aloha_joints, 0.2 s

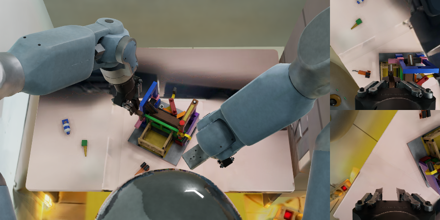R joints 54 73 -127 115 52 -35 -9, 374 -182 115, 18 -14 -97, 89 44 10, 31. L joints -46 -76 103 -74 140 -5 -56, 506 32 180, -10 -13 -99, 80 -60 0, 11. Camera 5 8 1215, 43 -5 -90, -11 -99 0
[-0.797, -1.334, 1.794, -1.293, 2.438, -0.081, -0.972, 0.11, 0.943, 1.281, -2.210, 2.002, 0.911, -0.618, -0.149, 0.30]

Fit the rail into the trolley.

[-0.762, -1.359, 1.787, -1.305, 2.427, -0.116, -0.938, 0.00, 0.948, 1.279, -2.285, 2.013, 0.849, -0.599, -0.110, 0.29]
